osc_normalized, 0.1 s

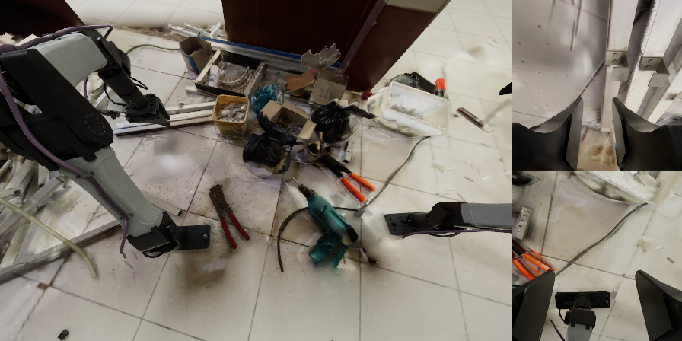R 273 -450 316, 48 -2 -87, -1 -100 1, 87. L 421 480 63, -3 0 -100, 99 17 -3, 32. Camera 30 165 526, 35 -4 -94, -6 -100 3

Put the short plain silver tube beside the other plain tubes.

[0.000, 0.000, 0.000, 0.000, 0.000, 0.000, -1.00, -0.098, 0.021, -0.001, -0.004, 0.006, -0.061, 0.27]
